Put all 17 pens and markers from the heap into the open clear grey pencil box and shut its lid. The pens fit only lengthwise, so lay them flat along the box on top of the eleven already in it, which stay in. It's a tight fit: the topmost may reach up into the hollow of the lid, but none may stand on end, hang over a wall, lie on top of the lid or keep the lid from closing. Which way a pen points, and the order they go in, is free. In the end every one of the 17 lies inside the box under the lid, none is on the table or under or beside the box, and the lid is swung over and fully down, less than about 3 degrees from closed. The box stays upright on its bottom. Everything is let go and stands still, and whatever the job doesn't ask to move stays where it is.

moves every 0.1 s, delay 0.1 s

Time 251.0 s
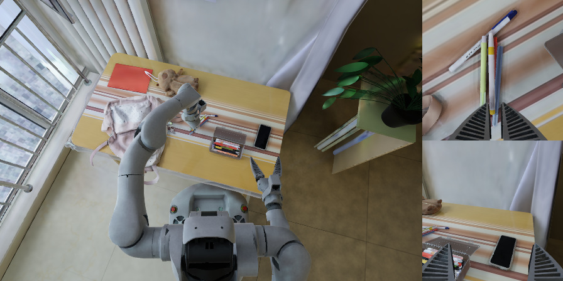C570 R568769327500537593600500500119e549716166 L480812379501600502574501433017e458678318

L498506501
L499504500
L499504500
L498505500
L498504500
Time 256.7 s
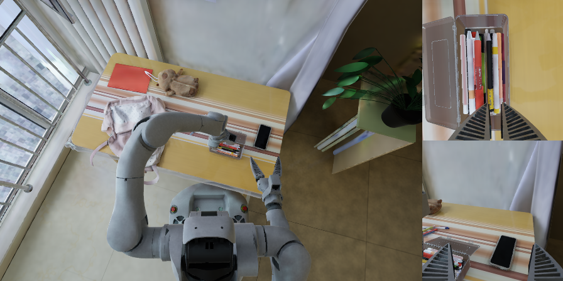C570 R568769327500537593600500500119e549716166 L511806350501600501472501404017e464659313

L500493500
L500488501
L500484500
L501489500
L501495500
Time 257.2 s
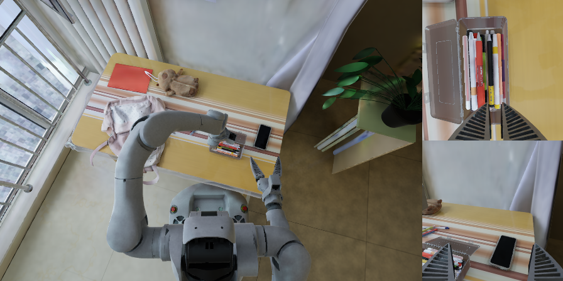C570 R568769327500537593600500500119e549716166 L511802350501600501472502404017e463657313

L500498498
L501499498
L501499498
L501499499
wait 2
L496500509500496499500
L491500518500492499500
L487501524501487498500
L485502524501483497500
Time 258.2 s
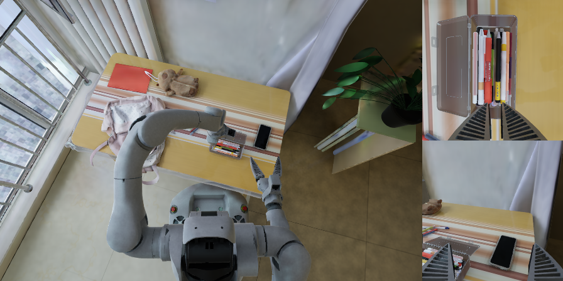C570 R568769327500537593600500500119e549716166 L509801354503600501479502402017e461657313

L485502526501482497500
L486502527501482497500
L487503527502482496505e482512507
L486503526502482496505e481513507
L483504524500481497505
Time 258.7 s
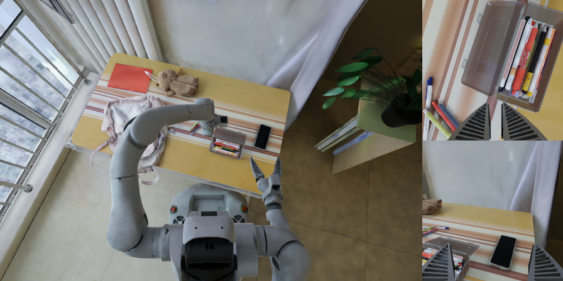C570 R568769327500537593600500500119e549716166 L503801366508600505510504401019e454661316

L484503525500481497500
L485503526501482497500
L484503526502482497500
L484503526501482497500
L484503525501482497500
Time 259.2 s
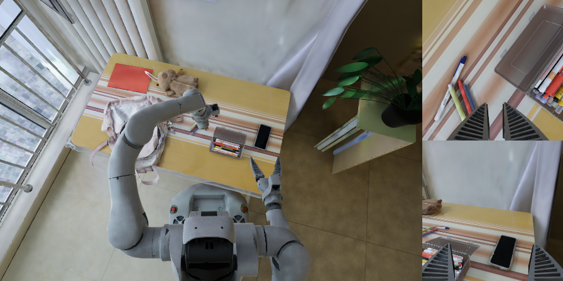C570 R568769327500537593600500500119e549716166 L497802379512599509542503409022e449666318

L485507525501482497500e491518504
L485510522501484497500e493520503
L485512513500489499500
L490511510500493500500
L494511510500495500500
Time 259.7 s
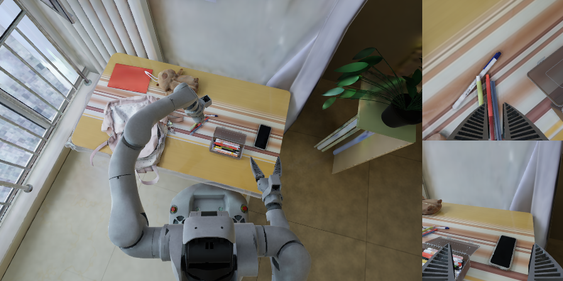C570 R568769327500537593600500500119e549716166 L491804389514598514563502423022e446673319

L495511509500496499500
L496509507
L496507506501498500500
L496506506
L497506505500498500500
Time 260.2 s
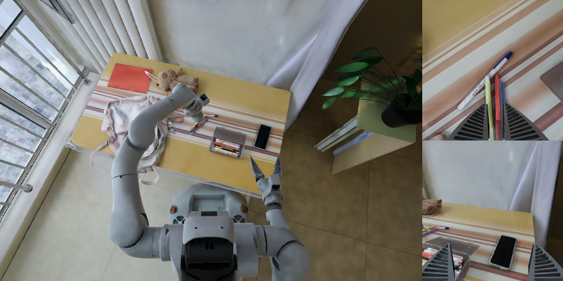C570 R568769327500537593600500500119e549716166 L489808392514598515568501426022e448676319

L498505505
L496506505501498500500
L496506506
L497504504
L499502502
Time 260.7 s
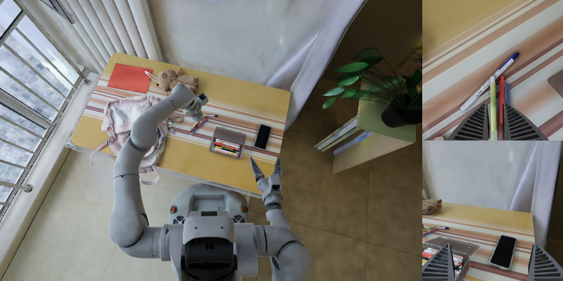C570 R568769327500537593600500500119e549716166 L488810394515598515570501428022e449679319

L498501501
L498501501
L498501502
L498501502
L499501502
L499501501
L499500501
hold
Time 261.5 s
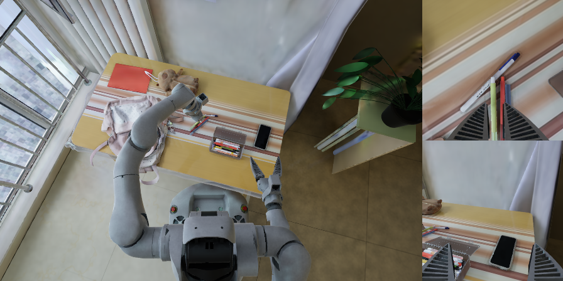C570 R568769327500537593600500500119e549716166 L488810394514598516570501428022e449679319

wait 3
L500502500
L500505500
L499506500
L500505500
L501505500
L501506499
L501506499
